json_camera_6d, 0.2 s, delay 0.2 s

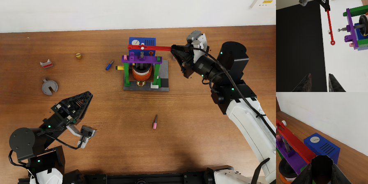R 129 -140 596, -66 -56 50, 73 -63 26, 22. L -149 12 527, 70 -69 17, -8 16 98, 23. Camera 787, 1 -37 -93
{"right": {"position": [0.129, -0.140, 0.596], "rotation": [-0.169, -0.536, -0.827, 0.730, -0.632, 0.261], "gripper": 0.022}, "left": {"position": [-0.149, 0.012, 0.527], "rotation": [0.706, 0.706, -0.059, -0.082, 0.164, 0.983], "gripper": 0.023}}

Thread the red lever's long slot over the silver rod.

{"right": {"position": [0.133, -0.140, 0.600], "rotation": [-0.166, -0.535, -0.829, 0.737, -0.626, 0.256], "gripper": 0.000}, "left": {"position": [-0.149, 0.012, 0.527], "rotation": [0.706, 0.706, -0.059, -0.082, 0.164, 0.983], "gripper": 0.023}}
